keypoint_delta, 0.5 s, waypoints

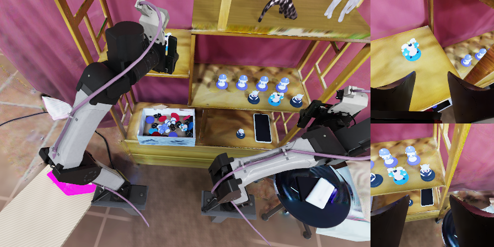R 417 515 377, 20 21 96, 98 1 -20, 71. L -48 393 507, 44 17 88, 89 3 -45, 59. Camera 900, 1 84 54, 100 -1 0

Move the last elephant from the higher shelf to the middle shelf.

R500500500495500501504501499 L504493539471496527452498504
